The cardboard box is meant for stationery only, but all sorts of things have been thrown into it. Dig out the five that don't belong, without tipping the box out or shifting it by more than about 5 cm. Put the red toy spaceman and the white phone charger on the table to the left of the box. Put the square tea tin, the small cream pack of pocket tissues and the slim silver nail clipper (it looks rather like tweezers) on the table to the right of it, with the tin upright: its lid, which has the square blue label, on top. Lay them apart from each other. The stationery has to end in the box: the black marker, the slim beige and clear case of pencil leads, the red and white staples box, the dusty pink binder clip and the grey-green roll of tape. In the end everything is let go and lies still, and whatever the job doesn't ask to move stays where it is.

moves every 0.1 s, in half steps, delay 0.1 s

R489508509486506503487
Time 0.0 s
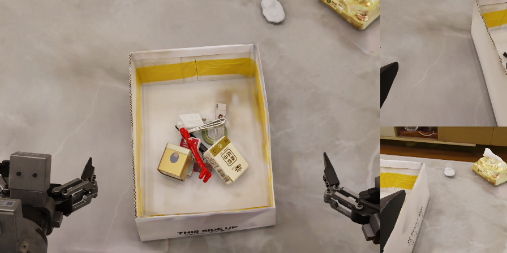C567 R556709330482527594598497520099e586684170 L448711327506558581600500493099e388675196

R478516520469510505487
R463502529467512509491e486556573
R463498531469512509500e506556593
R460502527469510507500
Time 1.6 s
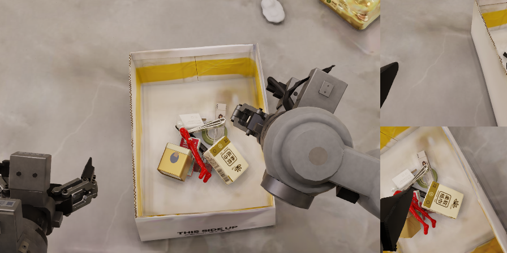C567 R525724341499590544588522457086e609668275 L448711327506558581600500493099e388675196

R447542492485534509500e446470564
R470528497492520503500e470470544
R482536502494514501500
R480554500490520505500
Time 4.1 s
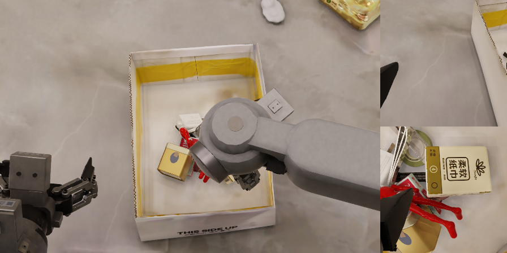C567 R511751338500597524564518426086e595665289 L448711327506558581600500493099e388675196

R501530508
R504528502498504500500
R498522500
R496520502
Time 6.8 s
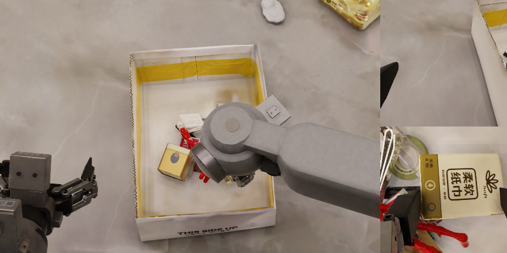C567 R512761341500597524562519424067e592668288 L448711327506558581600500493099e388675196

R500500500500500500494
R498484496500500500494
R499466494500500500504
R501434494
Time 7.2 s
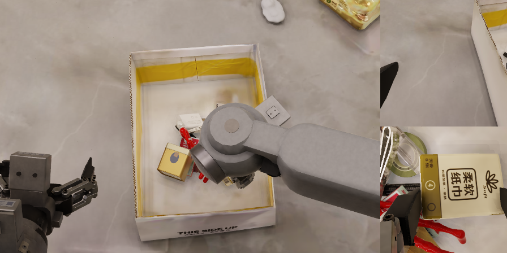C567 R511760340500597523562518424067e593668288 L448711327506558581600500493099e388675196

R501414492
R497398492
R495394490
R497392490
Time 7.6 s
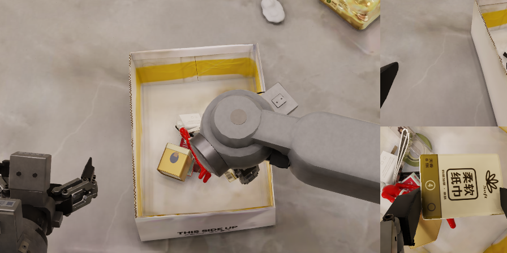C567 R512744337501597523562517424067e596661291 L448711327506558581600500493099e388675196

R497392490
R498434496
R498474504e505478508
Re504486504
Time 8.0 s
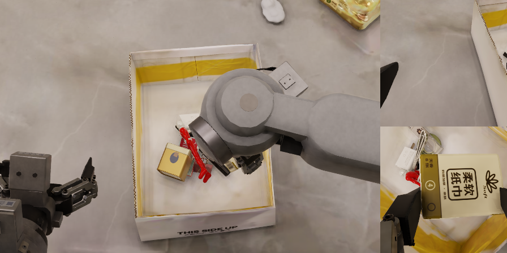C567 R511728335500597524562518424067e598654294 L448711327506558581600500493099e388675196

R504498504
hold
hold
hold
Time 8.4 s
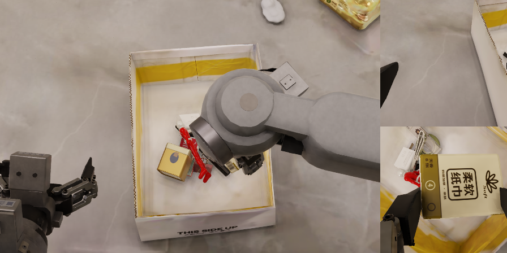C567 R511728335500597524562518424067e598653294 L448711327506558581600500493099e388675196

hold
hold
R522492520502494494500 L500500500500500500460
R543486542505490488500 L500500500500500500460
R556484553505488486500 L500500500500500500460e470470522
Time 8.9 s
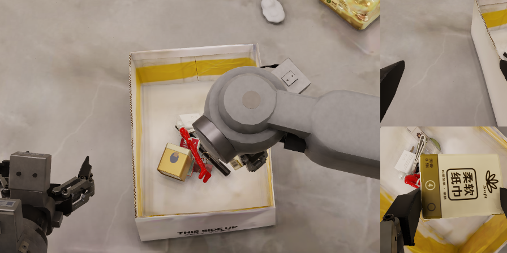C567 R514726338502597525565518426067e599651294 L448711327506558581600500493079e387675197

R538492531503492492500e513456511 L500500500500500500464e463462529
R538498531503494492500e513454509 L521510512492496497476
R550500544503490488500 L544522522483490493488
R560500551503490486500 L554522531483490493500e542570592
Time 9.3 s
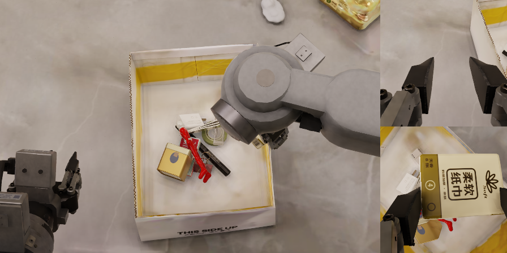C567 R522725345506596528572515432067e602644295 L451713328505562578600498495035e388676202

R541500536503496490500 L532514525490494495500e505520579
R539500535503494492500 L528518522488492497500
R548502544503490490500e512466503 L538526523482488495500
R562500553505490488500e514462503 L552526528481488492500e544534594
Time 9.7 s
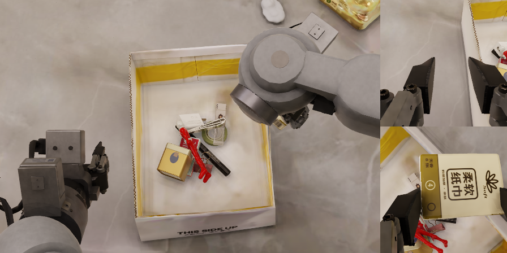C567 R531725353511595530577511437067e605641295 L460717333504570572600493502034e397688216

R543500536503494490500 L524520520486492497500e502498576
R543506534503494490500 L522520522488492499500
R548508544503490488500 L532530521482488497500
R560508551503490486500 L546534524478488494500e537504587
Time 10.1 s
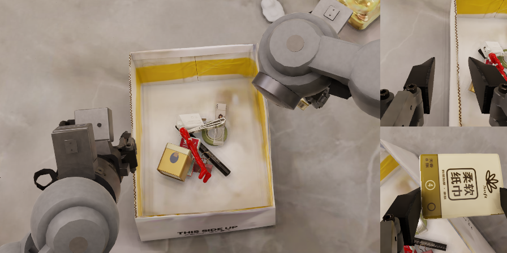C567 R540725362515593533581507442067e607636295 L469720339503576564599489508034e406694231

R541506536503494490500 L521526516484490499500e494480572
R538520531503494490500 L510524519486490499500
R541534538503488488500e496492504 L523534516480488496500
R551542540503488486500e496494506 L530538521478486496500e524484574
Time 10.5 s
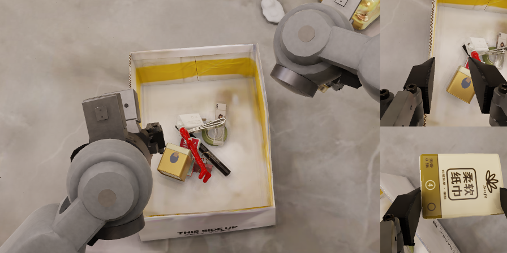C567 R548728370520591537586503448067e607635295 L478725343504583556598485515034e413695244

R536528527503492490500 L511528513484490499500e489468561
R523538518503492490500 L499528514486490501500
R519558516503490488500 L507536511480486498500
R523576512501490488500 L517542513476486496500e485444581
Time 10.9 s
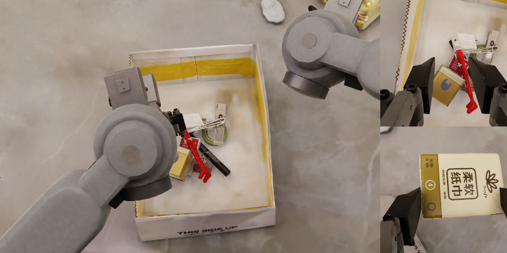C567 R555735376523588542589498455067e606635296 L486729347506588546596482523034e418693255

R517552507501494492500 L491528513486488503500
R512552503501496492500 L485532509484486503500
R504564502501492492500 L498542504478486498500e498468542
R504576496501492492500 L493542509478484498500e494460548
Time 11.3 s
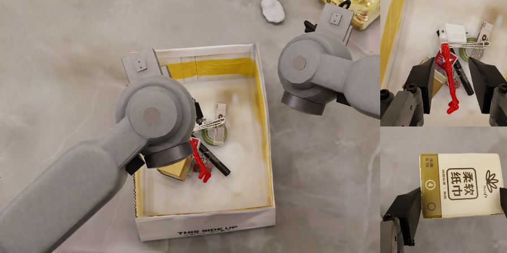C567 R557746378526586544591493459067e603640296 L492734349508593536593481530034e419688266

R506554497501496494500 L479532508486488503500
R504544498501498494500e484534497 L476530502486490503500
R502540502501496494500e484534495 L478532496486488501500e482468525
R500542496 L474528500488488501500e476460528
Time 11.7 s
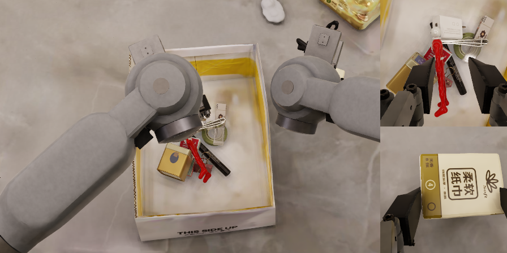C567 R558757378528584546592489463067e599646297 L495740351509596527591481536034e421684272

R500532498500498498500 L466524501490490503500
R500524500 L466522499490490503500
R500524498500498498500 L470520496490490503500e478468518
R500520500 L472514498492492503500e474458524
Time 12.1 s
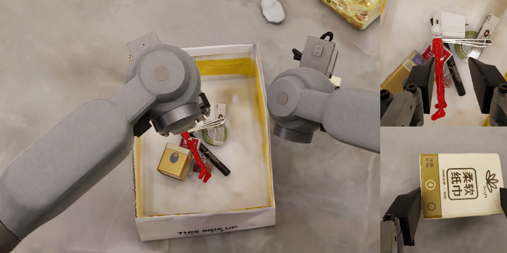C567 R558763378529584547593488464067e597650296 L496743351511597522590481540034e420680276

R502518498500498496500 L464514501494492505500
R502516498 L464518499494490505500
R500518498 L468518495494490505500e481470514
R500514500 L470514496494492503500e476462518
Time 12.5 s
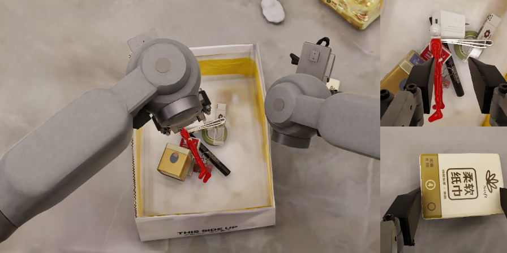C567 R558766378529583547593487465067e595652296 L496744352511597520589481542034e419676279

R500508500 L462508499496494506500
L460508499496492506500
L464510495496492506500
L464510497498492506500
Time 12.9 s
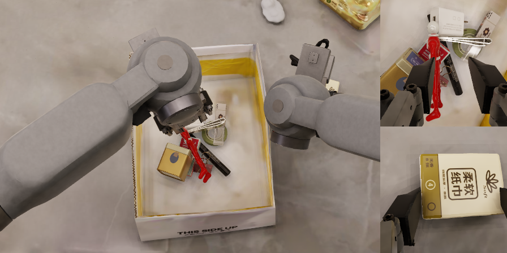C567 R558767378530583547593487465067e595652296 L496745352511598519589482543034e417672281

L476506498
L488502497
L494500498
L496500500
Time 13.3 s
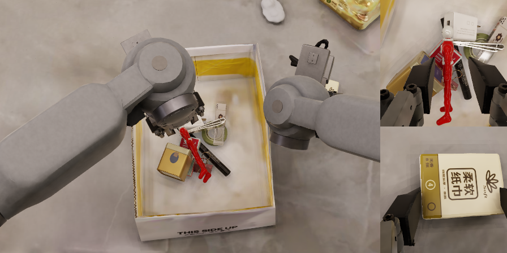C567 R558767378530583547593487465067e594652296 L492746351509598518588484545034e416672281

hold
hold
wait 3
R500500500500498500520 L500518500
R500500500500498500520 L500536502498496500500
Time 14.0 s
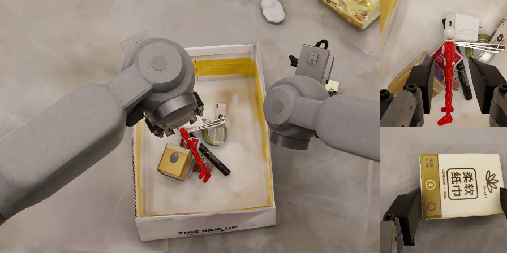C567 R558767378529583547593487465069e595652296 L492746352508598519588484545034e416671281

R498476498500500500515 L500542500
R494456498 L502534502e501492508
R490450501 L502524504e499484512
R490464501 L498514506
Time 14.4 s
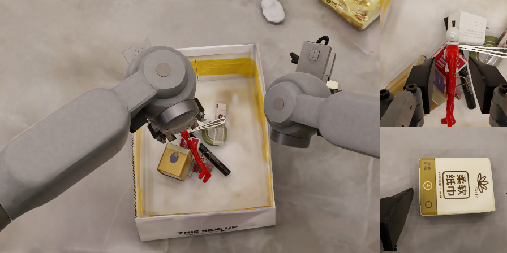C567 R558762377530583547593486465086e596650296 L493753352509598517587484547034e417672281

R494472499 L500512504
R494474499 L502510502
R494476501 L504510502
R496480502 L502510500e497486508
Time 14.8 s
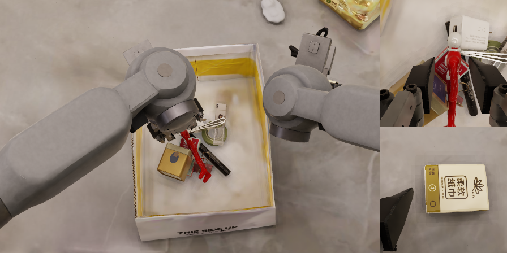C567 R556757377530583548593486466086e598647297 L492755353508598518587484547034e417671282

R498482500e508502495 L502508500e495484510
R498482500e508502495 L498504504
R496486500 L500506504
R496488498 L500508502
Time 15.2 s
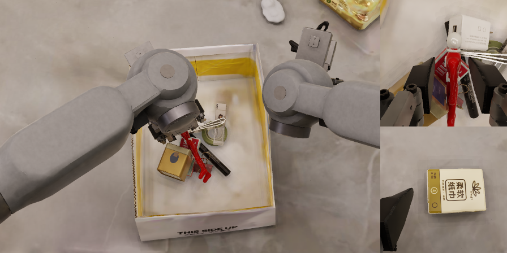C567 R556754377530583548593487466086e599647296 L492756353508598518587484547034e417669284

R498490500 L502504500
R500494502 L502502498e498492504
L504502498e498492504
hold
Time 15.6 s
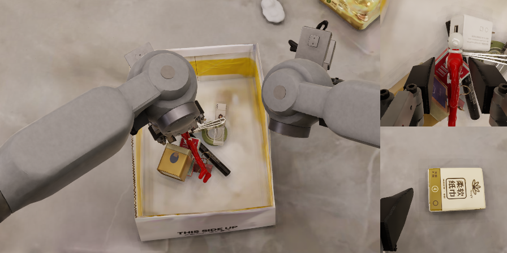C567 R555753377529583548593487466086e599646296 L492757353508598517587485547034e417669284

hold
hold
L500502500500500500494
L500502500500500500494
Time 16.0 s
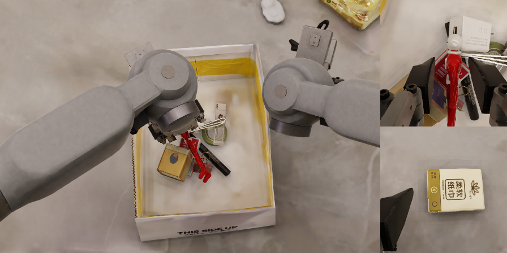C567 R556752377530583548593487466086e599646296 L492757353508598518587484547033e417668284

L500500500500500500487
L500500500500500500487
L502500500500500498487
L502500500500500498489
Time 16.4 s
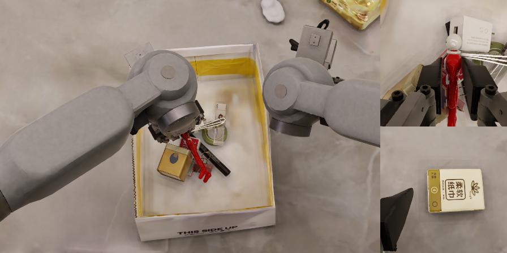C567 R556752377529583548593487466086e599646296 L493757353508598518587484547018e417668284

L498500500500500500491
L498500500500500500492
L498500500500500500495
L500500500500500500495
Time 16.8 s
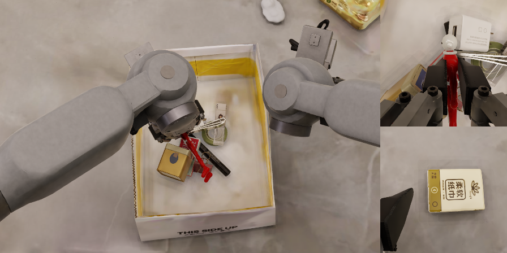C567 R556752377529583548593487466086e599646296 L493757353509598518587484547013e417668284

L500484498500500500504
L498470496
L498444498
L498428496
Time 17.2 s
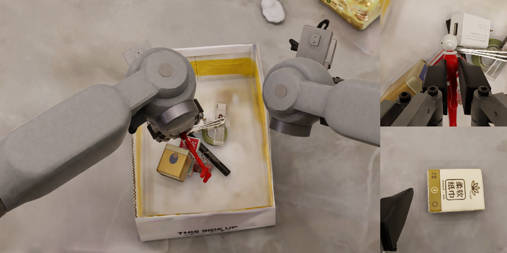C567 R556752377529583548593487466086e599646296 L492753352508598517587485547013e416667284

L500414496
L499408492e473450514
L499404492e473442516
L495404494
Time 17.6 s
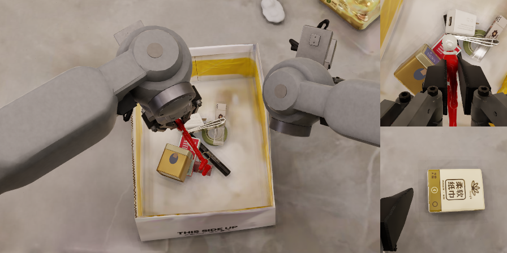C567 R556752377529583548593487466086e599646296 L491736350509598517587484548013e411660286

L499446494
L502482500
hold
hold
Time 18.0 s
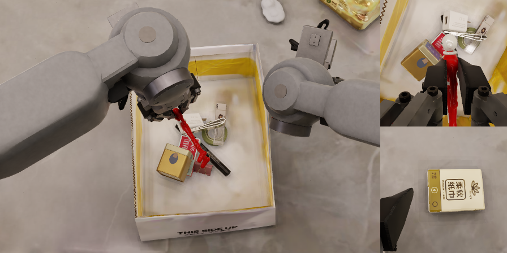C567 R556752377529583548593487466086e600646296 L491727349509598518587484547013e408655286

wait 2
R494470498501508506494 L473492508504496496500
R490442495503516514494 L445484515509492491500
R486424501504518518487 L432480520511490489500
R476436496503518516487 L438486519509494491500
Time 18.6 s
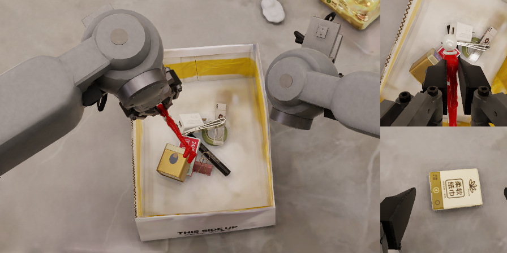C567 R555745376528584546591493459080e602644296 L483725351512597522584479550013e402654282

R469446491501518516487 L438492517507494491500e447486457
R463450489500516518487 L432496518507492491500
R478466494501510510487 L457498510504496494500
R473476492501512510487 L459498511504496494500
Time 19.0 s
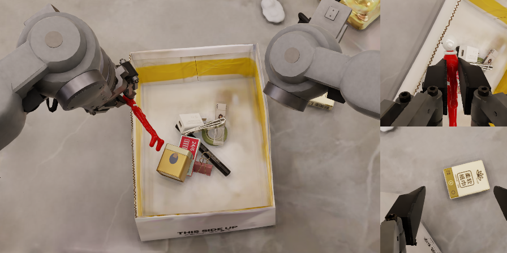C567 R549734375523587543585503448063e604641295 L470724355516595528580471553013e391652273

R457478480499516514487 L448496518509494491500
R442472479498516518487 L426498522509492491500
R461482487499510512487 L457500510504496494500
R457492484497510510487e481488514 L457502512504494494500e485514469
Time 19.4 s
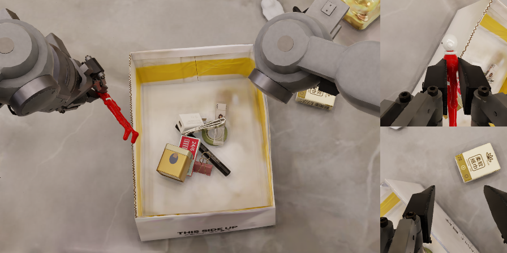C567 R542729372519589541579511439045e603641296 L459724358520592533576464554013e385650265

R442498475495516512487e468490519 L446502518507494491500e481514458
R428490476497516514489 L424506520507490491500
R459496485497510508494 L453502514504494494500
R457504484495510508500 L459514513504494494500
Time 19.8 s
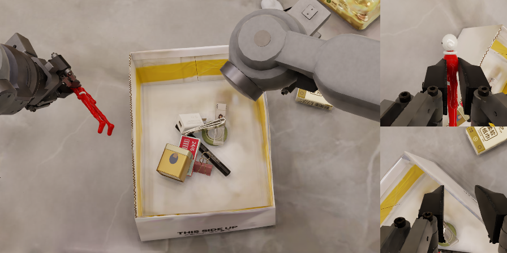C567 R531728368515592537571516432030e598640299 L448725361524590538572458556013e381651257

R444512475491516511500 L452524516509494491500
R428510472491518513500 L428536516509490491500
R459506485495512508500 L455522510504492494500e494512473
R463516485493512507500 L467534507504492494500e500520480
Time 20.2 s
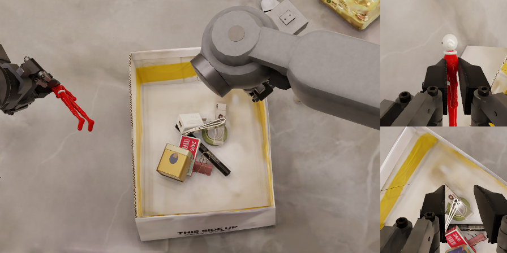C567 R520729363512594531563517424029e591643301 L438729363527586544566450556013e378652252

R457528482489518511500 L475548512507494491500
R446534477487518513500 L461570505505492490500
R471522488491512507500 L472542504504494494500
R479528492492512505500 L482548500502494496500
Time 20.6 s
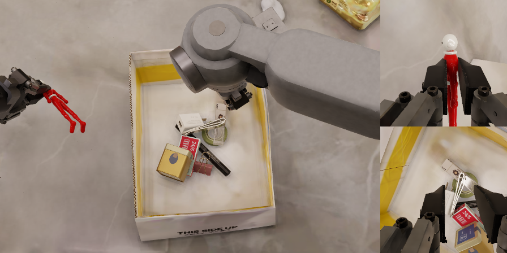C567 R511733360508597524554516417028e585648302 L433738365530582549561444557013e378655248

R475542492489518507500e469548489 L494556505506494495500
R471550488487518509500e465556487 L492572499504494494500
R483538489489514507500 L494552498502496496500
R492532497492512503500 L494538501502496496500
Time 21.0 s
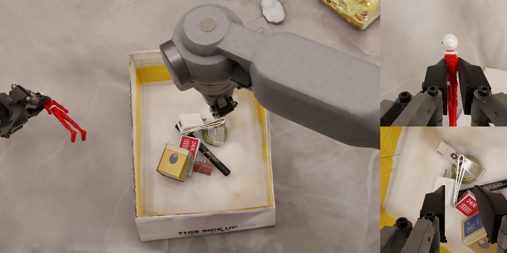C567 R506740358505599517544513411028e580655300 L432749365531579553556440556013e379659247

R494534499492510503500 L498534504
R496536496492510503500 L498538498500496498500
R498530496494508503500e487532487 L498530500e510524495
R496524498496506502500e487532487 L498524500502498498500e510522495
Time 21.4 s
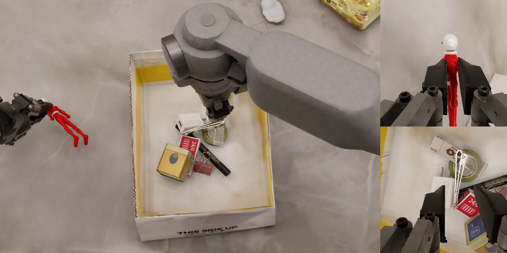C567 R506746358503599512538510408028e577658299 L431756366532578555554438557013e381662247

R495522494496506502500 L500518502
R496518496496506502500 L498516502
R498516498496506502500 L500514502502498498500
R498516498496504502500 L500516502
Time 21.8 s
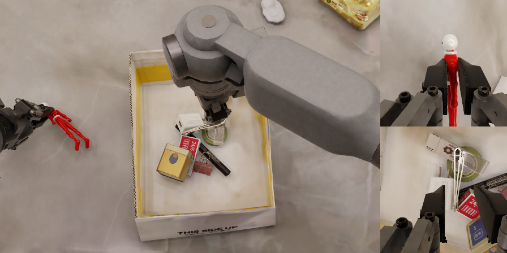C567 R505749358502600509534508406028e575662298 L431760366532577556553437557013e382665246

R496518498496504502500 L500518500
R498512496 L502508502
R498506496
R498504498
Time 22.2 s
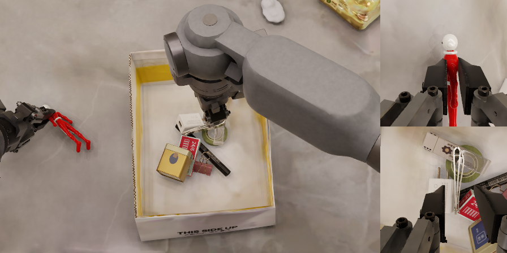C567 R505751358501600507532507406028e574663297 L431762366532576556552436557013e383666246

R500504498
R498504498
R498502496
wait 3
R502516500 L500500500500500498521
R504532500500504500500 L500500500500500498521
R506536501 L489482487500500500516
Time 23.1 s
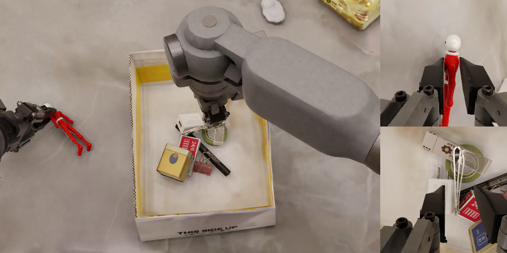C567 R504753358501600507532507405028e573664297 L431762366532576556552436556023e383666246

R504528502 L482466478
R502520504e491520489 L480464478
R502514502e493518489 L491474483
R500512498 L495480486
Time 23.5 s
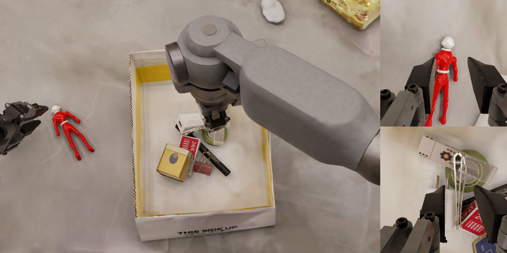C567 R505759358501600507531507405028e572667295 L428757362532576557552436556033e379662242

R500508502 L493482487
R500508502 L491484489
R502506502 L493488489
R502506502 L495488492
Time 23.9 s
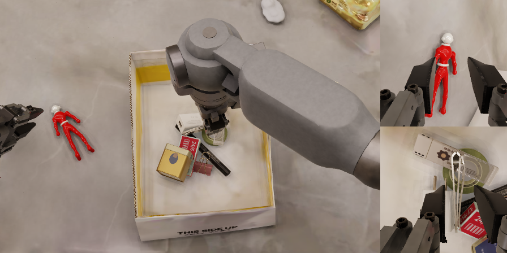C567 R505760358501600507530506405028e571668294 L426754360532576556552436556033e377659240

R502506504 L495488492
R502506502 L495488492
R502504502 L495490494
L496494496
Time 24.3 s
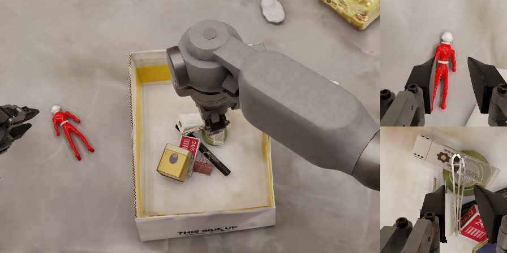C567 R505762358501600507530506405028e571669294 L425751358532576556552436556033e376657238

hold
hold
hold
R500500502502500500494
R500500500500500500494
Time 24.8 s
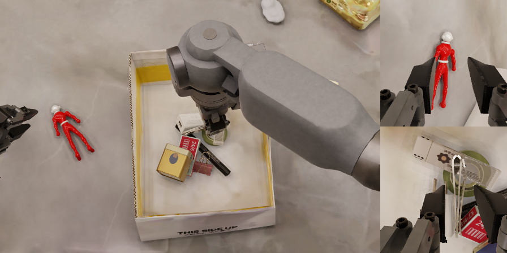C567 R505762358501600507530506405028e571669294 L425751358532576556552436556033e376657238

R500500498500500500487
R500500500500500500487
R500500500500500500488
R500500500500500500491
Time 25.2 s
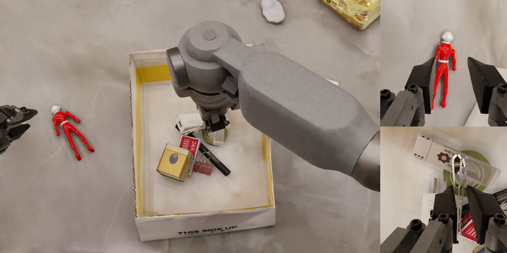C567 R505762358501600507530506405011e571669294 L425751358532576556552436556033e376657238

R500500500500500500493
R500500500500500500495
R500500500500500500495
R500480500500500500504
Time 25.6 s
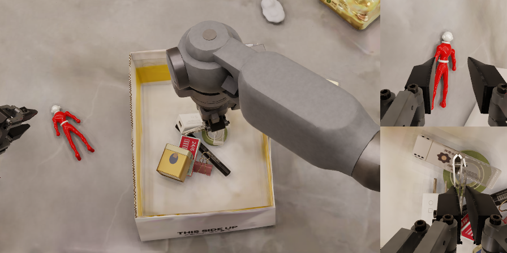C567 R505762358501600507530506405011e571669294 L425751358532576556552436556033e376657238

R500462498
R498422500
R498394498
R494378501
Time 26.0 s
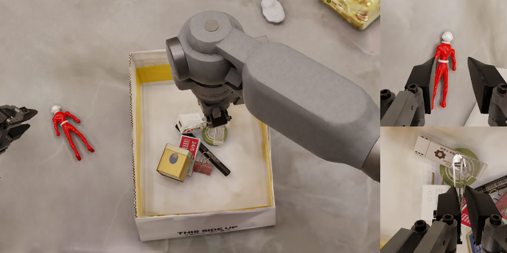C567 R506749357502600506530505405011e574664297 L425751358532576556552436556033e376657238

R494378499
R494426501
R498474504
R502502498
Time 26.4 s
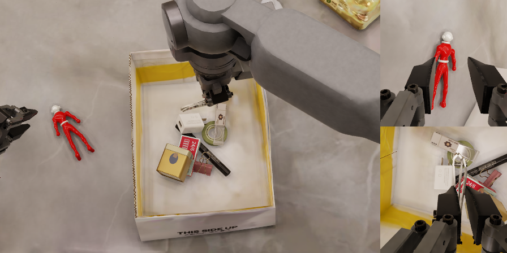C567 R505733357501600507530507405011e578657300 L425751358532576556552436556033e376657238

hold
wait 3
R525490512507500511500 L502478500502512504514
R550480524516500521500 L504458500503524508514
R552478524514500519500 L499454506505520506510
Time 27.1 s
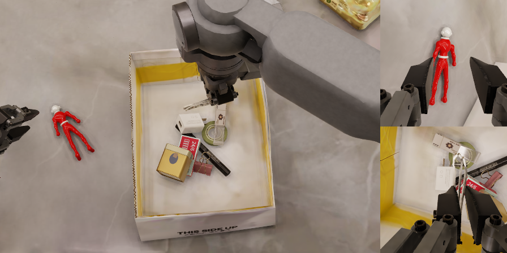C567 R508732359496599511530511405011e583658298 L425749357535576554557437553041e375656238

R543482518513498517500 L504462504503520506500
R546484520514498519500 L508464501503524508500
R558490521515500517500 L505462506505520508500
R559492517513500517500e555536440 L510466503505522508500
